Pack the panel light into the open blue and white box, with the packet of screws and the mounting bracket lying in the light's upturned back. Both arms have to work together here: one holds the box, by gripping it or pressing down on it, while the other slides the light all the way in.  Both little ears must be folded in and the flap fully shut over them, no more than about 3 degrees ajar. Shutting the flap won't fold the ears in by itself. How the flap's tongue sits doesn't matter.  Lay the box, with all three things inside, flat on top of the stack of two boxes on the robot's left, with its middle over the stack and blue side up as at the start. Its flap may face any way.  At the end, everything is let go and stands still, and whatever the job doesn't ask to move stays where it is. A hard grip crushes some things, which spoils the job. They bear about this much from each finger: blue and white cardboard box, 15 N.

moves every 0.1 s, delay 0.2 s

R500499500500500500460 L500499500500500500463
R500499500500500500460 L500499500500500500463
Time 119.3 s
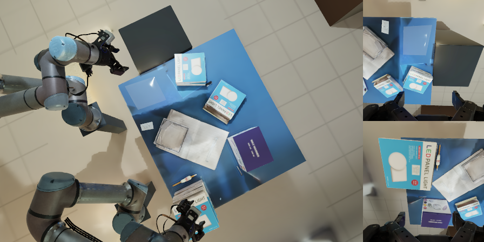C586 R521755173543588521453502588088 L438756333543588520454502589088

R500499500500500500460 L500499500500500500463
hold
R500499500500500500465 L500499500500500500471
R500499500500500500480 L500499500500500500486
R500499500500500500494
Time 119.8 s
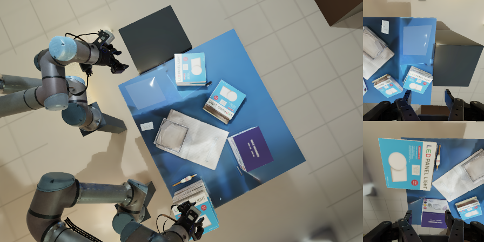C586 R521755173543588521453502588057 L438756333543588520454502589058

hold
hold
hold
hold
L510511494499501501500
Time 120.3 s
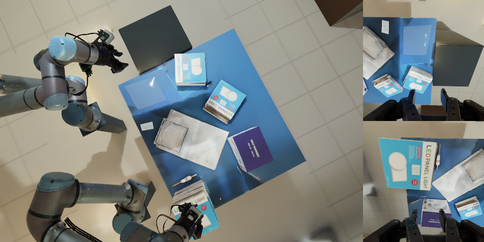C586 R521755173543588521453502588044 L438756333543588520454502589051

L533539476496504505500
L560581446492508510500
L555577449492508509500
L566615418490511515500
L547591433492508512500
L545627403491511517500
L529600423493508514500
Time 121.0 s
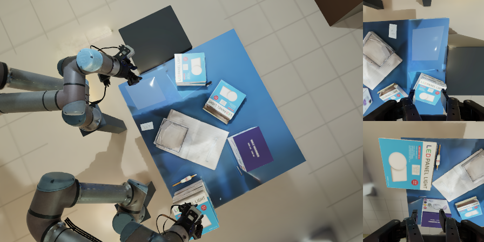C586 R521755173543588521453502588044 L453775320537592511460505591051

L517633397494511519500
L507603420496508515500
L489627404497510519500
L486596428498508515500
L469609422499509517500
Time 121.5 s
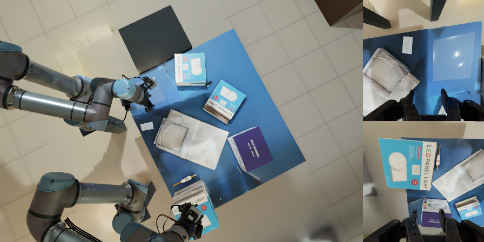C586 R521755173543588521453502588044 L463810294522598501468506595051

L472580444500506513500
L462582445501506514500
L464567457502505511500
L471549470501504508500
L480531481501503505500
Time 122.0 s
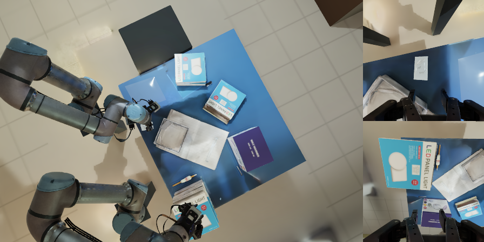C586 R521755173543588521453502588044 L456838273506600499475502597051

L488517491500502503500
L494509496
L497505498
L498503499
L498501500
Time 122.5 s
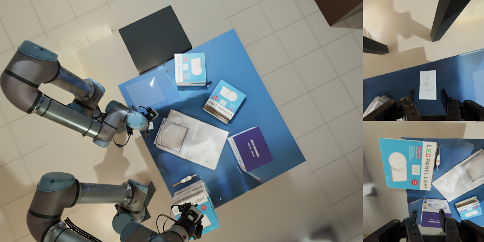C586 R521755173543588521453502588044 L451848267501600500478500598051

L499500500
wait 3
L500510500
L499531501
L498541502
L498537502
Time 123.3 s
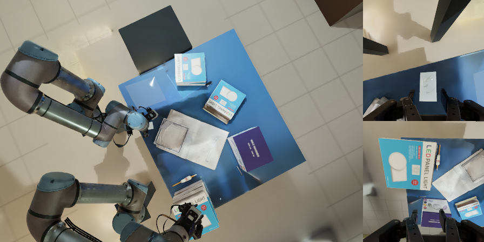C586 R521755173543588521453502588044 L450849266500600500478500598051

L498526502
L499515501
L499508501
L500504501
L500502501
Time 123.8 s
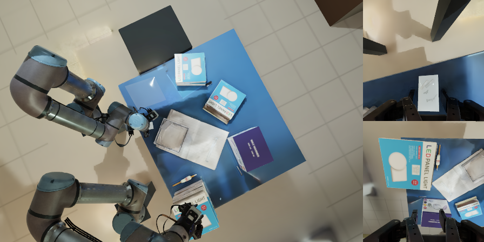C586 R521755173543588521453502588044 L449858267500600500478500598051

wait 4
L500500500
L500501500
hold
L500502500
L500503500
L500503500
L500503500
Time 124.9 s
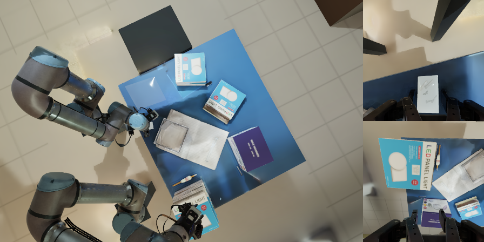C586 R521755173543588521453502588044 L449859267500600500478500598051

L500503500
L500503499
L500503499
L500503499
L500503500
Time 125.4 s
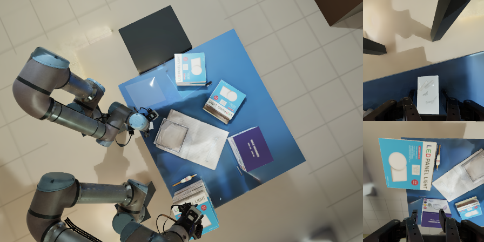C586 R521755173543588521453502588044 L449860267500600500478500598051

L500503500
L500502500
L500502500
L500500500
hold
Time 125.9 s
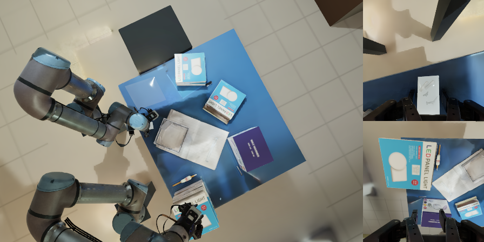C586 R521755173543588521453502588044 L450861267500600500478500598051

L500499500
L500498500
L500497499
L501496499
L502496498
L502497498
L501498499
hold
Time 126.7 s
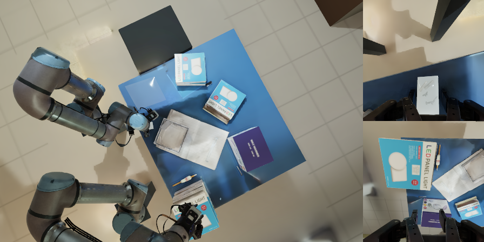C586 R521755173543588521453502588044 L449860267500600500478500598051

L500499499
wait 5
L499500501500500500477
L499500501500500500477
L499500501500500500477
hold
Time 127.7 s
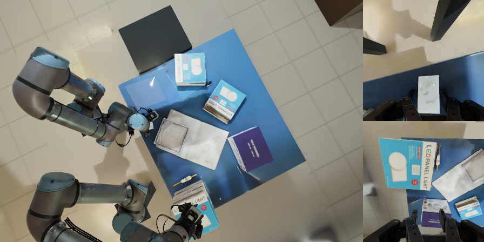C586 R521755173543588521453502588044 L450860267500600500478500598051

L499501501501500500486
L500501500501500500491
L500501500501500500491
L500501500500500500491
hold
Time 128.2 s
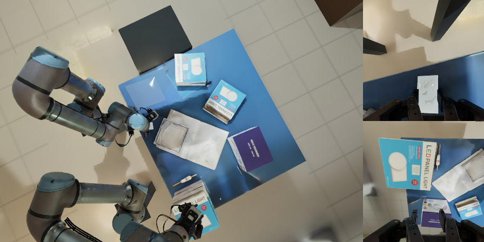C586 R521755173543588521453502588044 L449860267500600500478500598037

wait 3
L500495500
L500490500
L504477499
L509465497
L517456493
L523451491
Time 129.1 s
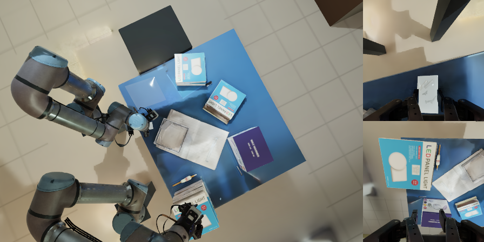C586 R521755173543588521453502588044 L449858267500600500478500598037

L520461492
L515472494
L509483496
L505490498
L503495499
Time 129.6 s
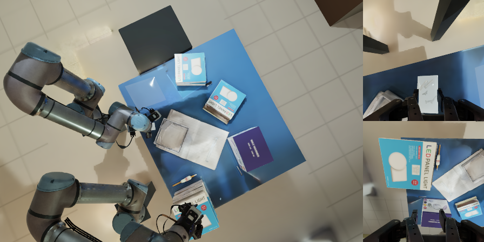C586 R521755173543588521453502588044 L454847265500600500478500598037

hold
hold
L499503500
L499503500
L498503500
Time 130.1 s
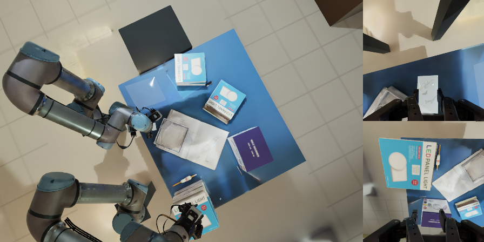C586 R521755173543588521453502588044 L456844265500600500478500598037

L498503501
L498503500
hold
hold
hold
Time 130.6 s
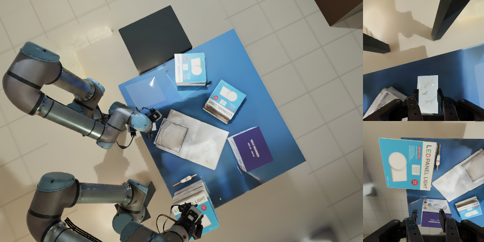C586 R521755173543588521453502588044 L455845265500600500478500598037

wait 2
L509497496500499500490
L530495485500495500490
L559493469500491500490
L587495455500486500490
L604501446500483500490
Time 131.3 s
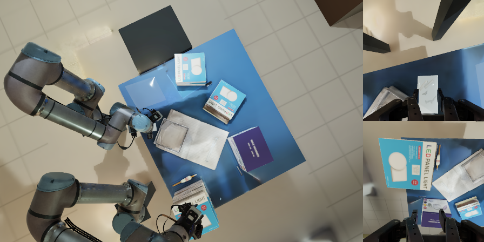C586 R521755173543588521453502588044 L458845263500600500477500597037

L606507445500483500490
L589510454500486500490
L562509468500490500490
L537506481500494500490
L520503490500497500490
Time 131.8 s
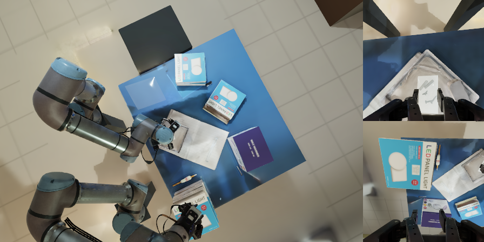C586 R521755173543588521453502588044 L485845249500600500462500593037

L510501496
L505500498
L503500500
hold
hold
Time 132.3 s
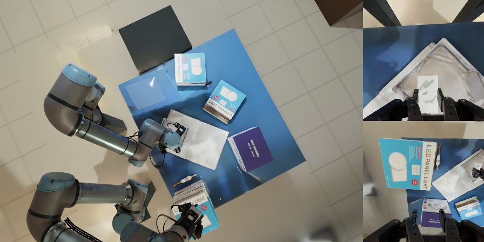C586 R521755173543588521453502588044 L492846245500600500459500591037

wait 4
L500509500
L501527502
L501536503
L501532503
L500523503
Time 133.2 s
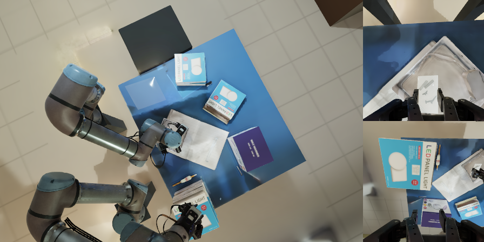C586 R521755173543588521453502588044 L493848245500600500459500591037

L500514502
L499508501
L499504501
L499502500
hold
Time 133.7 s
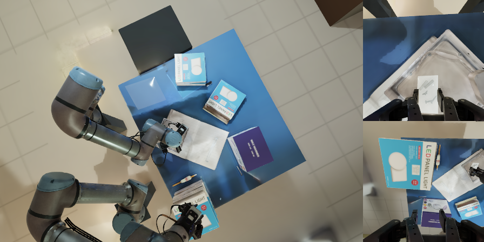C586 R521755173543588521453502588044 L493855246500600500459500591037

hold
hold
L500500500500499500514
L500499500500499500508
L500497500500500500508
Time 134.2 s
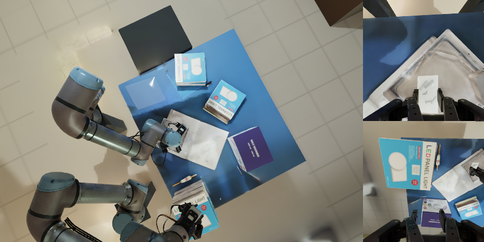C586 R521755173543588521453502588044 L493855246500600500459500591037

L500495500500500500508
L502482501500500500506
L504469502
L514452509
L523440517
